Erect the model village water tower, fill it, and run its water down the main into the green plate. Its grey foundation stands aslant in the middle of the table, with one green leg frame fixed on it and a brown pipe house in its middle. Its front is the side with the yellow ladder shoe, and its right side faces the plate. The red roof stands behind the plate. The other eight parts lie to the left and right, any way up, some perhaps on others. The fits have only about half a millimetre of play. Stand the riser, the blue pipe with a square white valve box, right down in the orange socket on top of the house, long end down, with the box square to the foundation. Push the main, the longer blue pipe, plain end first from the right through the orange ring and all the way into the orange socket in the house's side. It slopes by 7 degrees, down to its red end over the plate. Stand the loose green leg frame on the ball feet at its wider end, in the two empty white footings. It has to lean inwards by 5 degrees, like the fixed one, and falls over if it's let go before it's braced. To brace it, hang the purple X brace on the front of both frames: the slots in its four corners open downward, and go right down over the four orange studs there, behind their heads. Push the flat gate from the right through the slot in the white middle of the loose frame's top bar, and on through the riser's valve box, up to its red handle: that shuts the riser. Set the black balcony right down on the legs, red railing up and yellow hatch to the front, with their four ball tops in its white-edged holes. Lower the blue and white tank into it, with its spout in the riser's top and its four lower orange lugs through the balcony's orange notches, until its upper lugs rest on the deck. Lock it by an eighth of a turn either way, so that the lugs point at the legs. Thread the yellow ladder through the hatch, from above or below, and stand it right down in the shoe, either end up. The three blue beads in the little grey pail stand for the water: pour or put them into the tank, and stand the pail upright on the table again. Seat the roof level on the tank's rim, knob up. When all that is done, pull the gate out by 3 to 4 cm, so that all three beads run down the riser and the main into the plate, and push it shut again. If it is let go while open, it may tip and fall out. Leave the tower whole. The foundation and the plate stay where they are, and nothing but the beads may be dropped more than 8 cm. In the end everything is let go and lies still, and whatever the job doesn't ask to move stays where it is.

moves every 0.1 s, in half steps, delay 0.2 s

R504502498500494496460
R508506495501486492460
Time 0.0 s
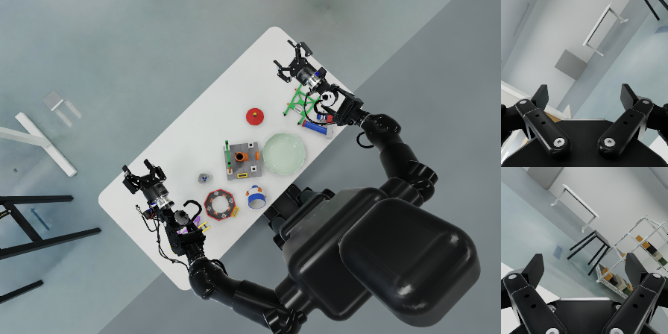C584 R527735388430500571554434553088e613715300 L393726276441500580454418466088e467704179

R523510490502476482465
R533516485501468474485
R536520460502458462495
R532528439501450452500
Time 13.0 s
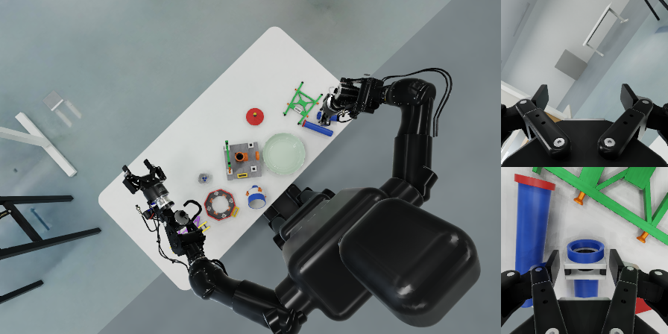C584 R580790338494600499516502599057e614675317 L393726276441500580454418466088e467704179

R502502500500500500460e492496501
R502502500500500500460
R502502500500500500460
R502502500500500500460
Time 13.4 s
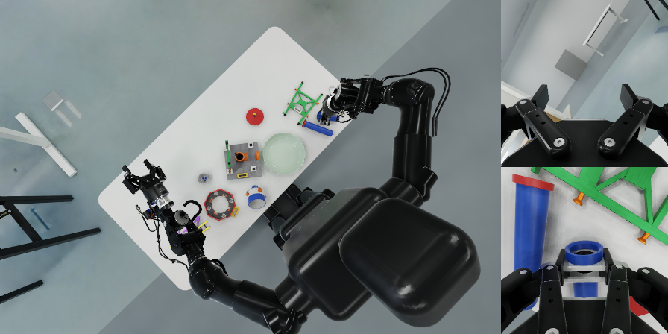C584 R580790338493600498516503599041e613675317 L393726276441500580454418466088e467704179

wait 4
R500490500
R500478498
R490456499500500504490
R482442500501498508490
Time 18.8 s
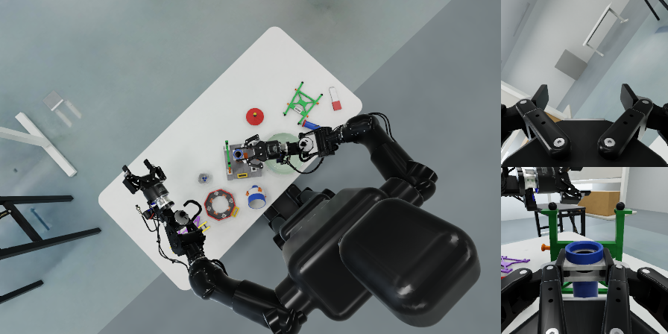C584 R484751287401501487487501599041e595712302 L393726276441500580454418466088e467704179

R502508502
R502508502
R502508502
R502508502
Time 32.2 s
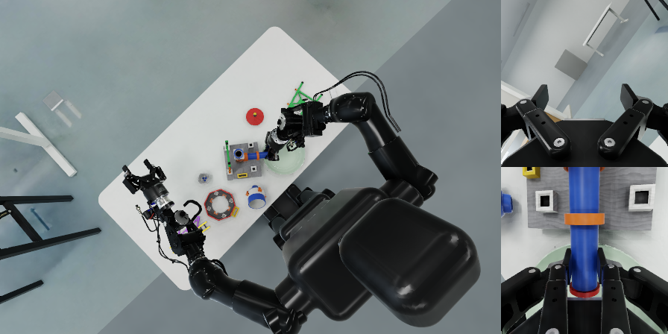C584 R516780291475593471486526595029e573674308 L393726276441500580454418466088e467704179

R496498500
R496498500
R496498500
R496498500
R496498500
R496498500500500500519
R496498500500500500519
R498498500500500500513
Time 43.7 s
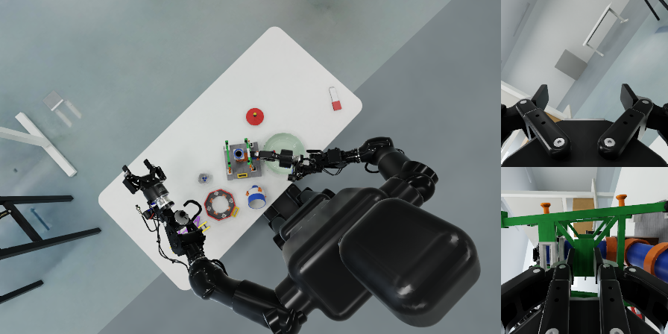C584 R498762287401504512504600500023e615727285 L393726276441500580454418466088e467704179

R500500500500500500490
hold
hold
hold
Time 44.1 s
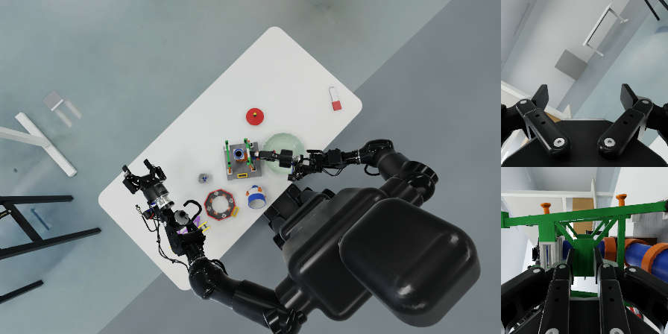C584 R498762287401505512505600501023e616728284 L393726276441500580454418466088e467704179

R500496498
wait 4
R500494500
R498488500
R498490502
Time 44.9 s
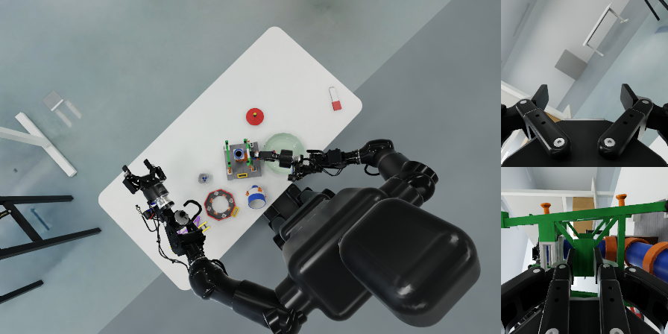C584 R498762287401504512504600501023e616728284 L393726276441500580454418466088e467704179

R498488502
R500486504
R500488502
R498496504
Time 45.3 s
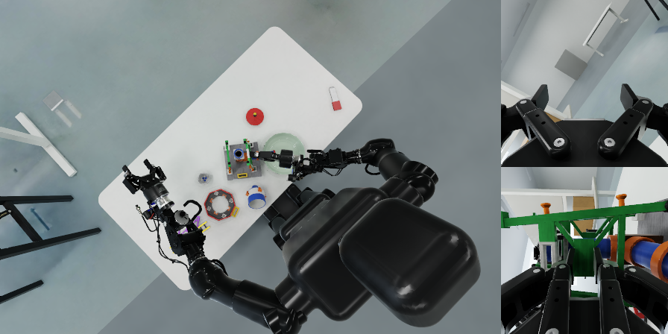C584 R498760286401504511505600501023e616727284 L393726276441500580454418466088e467704179

Re503504492
Re503504492
hold
hold
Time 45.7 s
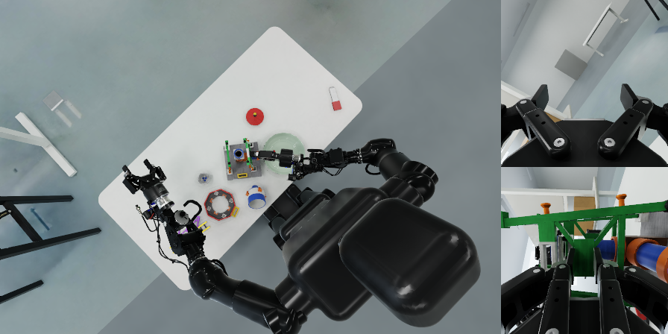C584 R498759287401504512504600501023e617727284 L393726276441500580454418466088e467704179

hold
hold
hold
hold
hold
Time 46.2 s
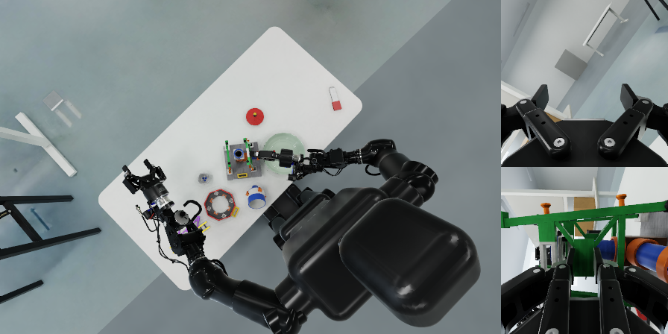C584 R498759287401504512504600501023e617728283 L393726276441500580454418466088e467704179

hold
R504502502496502502490
R507504505495504507490
R506506503496504504490
R502508502
R500508500
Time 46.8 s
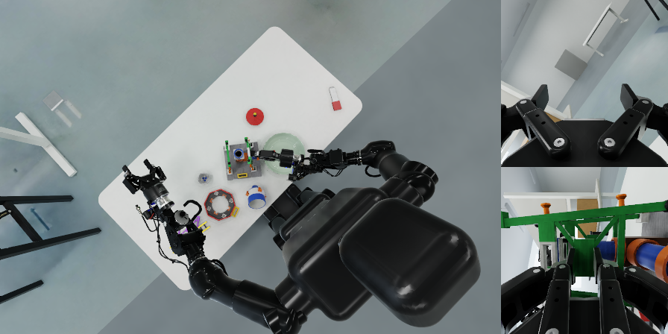C584 R499760287401502513502600499023e617728282 L393726276441500580454418466088e467704179

R500508500
R502508500
R502508500e502506484
R500508498e502508482
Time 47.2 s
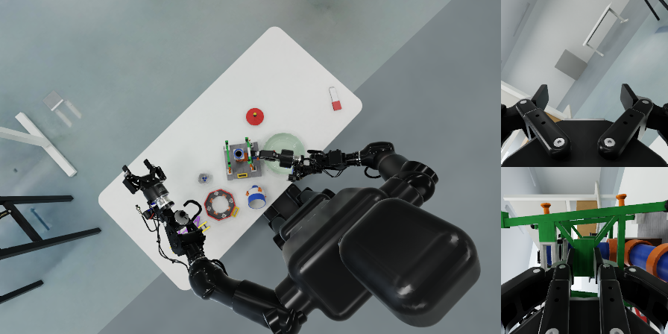C584 R499761288401502514502600499023e616729281 L393726276441500580454418466088e467704179

R500508502
R502508500
R502508500
R502512500
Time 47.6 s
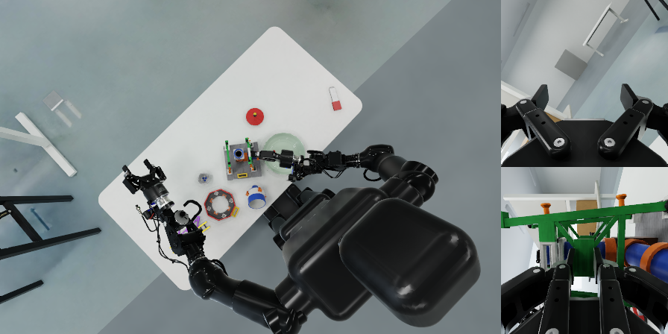C584 R499762287401501514501600499023e616730279 L393726276441500580454418466088e467704179

R502514500
R500514500
R500512502
R500500500500500500490
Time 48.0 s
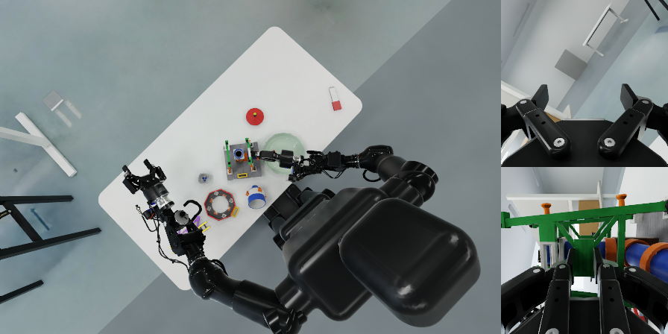C584 R499763287401500514500600499023e616730279 L393726276441500580454418466088e467704179

hold
hold
hold
hold
R500500500
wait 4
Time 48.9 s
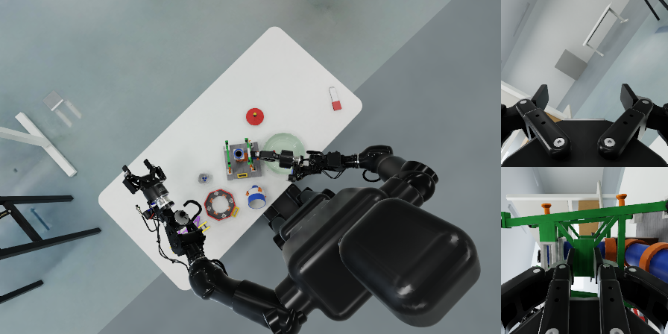C584 R499763287401500514500600499023e616730279 L393726276441500580454418466088e467704179

R500502500
R500504500
R500506500
R500508500
R500510500
R500500500
R500500500500500500490
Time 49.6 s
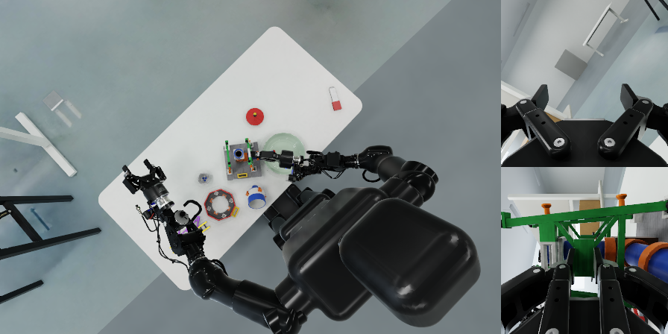C584 R499763287401499514499600499023e616730278 L393726276441500580454418466088e467704179

hold
hold
hold
R500500500
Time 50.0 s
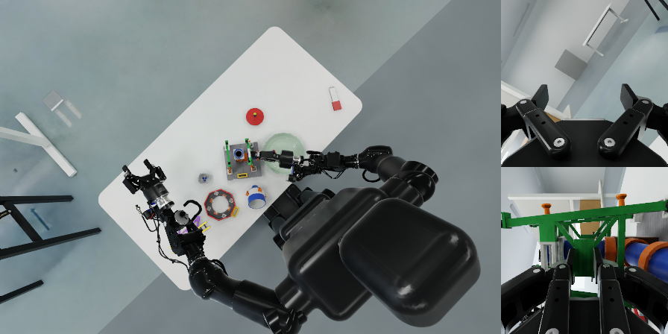C584 R499763287401499513499600499023e616730278 L393726276441500580454418466088e467704179

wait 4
R500494500
R498488500
R498484500
R500484500500498502490
R500484500500498504490
